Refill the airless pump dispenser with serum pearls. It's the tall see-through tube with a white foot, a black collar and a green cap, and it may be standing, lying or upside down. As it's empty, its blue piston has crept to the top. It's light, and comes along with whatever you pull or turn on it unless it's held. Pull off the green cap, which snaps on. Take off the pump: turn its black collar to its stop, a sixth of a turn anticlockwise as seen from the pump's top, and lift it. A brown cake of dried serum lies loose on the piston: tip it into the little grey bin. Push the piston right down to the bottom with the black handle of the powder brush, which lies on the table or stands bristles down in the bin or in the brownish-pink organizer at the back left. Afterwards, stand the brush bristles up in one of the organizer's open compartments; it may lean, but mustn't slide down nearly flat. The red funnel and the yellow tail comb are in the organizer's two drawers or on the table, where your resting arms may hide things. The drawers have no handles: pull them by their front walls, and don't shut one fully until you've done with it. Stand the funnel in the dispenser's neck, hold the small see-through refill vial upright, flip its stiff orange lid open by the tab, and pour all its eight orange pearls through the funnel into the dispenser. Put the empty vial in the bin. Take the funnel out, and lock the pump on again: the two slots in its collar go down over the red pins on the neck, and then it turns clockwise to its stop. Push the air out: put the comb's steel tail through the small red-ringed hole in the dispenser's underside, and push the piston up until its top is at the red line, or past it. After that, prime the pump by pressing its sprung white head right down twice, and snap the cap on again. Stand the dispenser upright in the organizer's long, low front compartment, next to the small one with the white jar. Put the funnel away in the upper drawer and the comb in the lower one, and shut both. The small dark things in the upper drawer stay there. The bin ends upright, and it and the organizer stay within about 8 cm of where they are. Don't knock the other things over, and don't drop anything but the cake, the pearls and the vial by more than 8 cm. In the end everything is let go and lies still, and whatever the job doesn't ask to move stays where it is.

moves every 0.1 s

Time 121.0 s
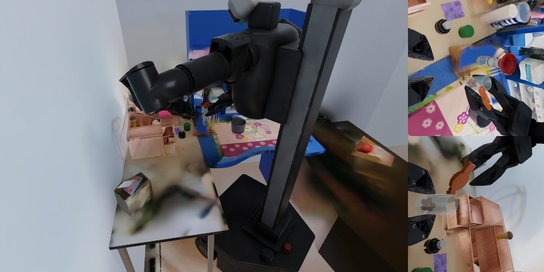C536 R498655519419538455464529589030e622593580 L482650499526575561595489472023e462561386

R506490520489523492490 L471511501482477517500
R505490521489523494490 L473511500484478516500
R505495509493513497490 L483506502491488510500e483501528
R505497510492513497490 L482509500490486510500e485506531
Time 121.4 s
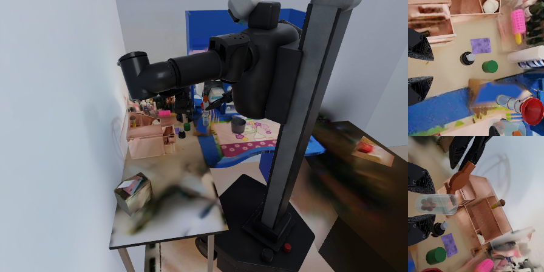C536 R498651527412539474492542591030e628591579 L472655498495588546600505501023e453559400

R504493518488520497490 L473513498488477515500
R505493520487523497490 L473514500488476517500
R503499513484518497490e510509488 L482513500491483512500
R500502508480514499490e507511488 L489511499493488509500
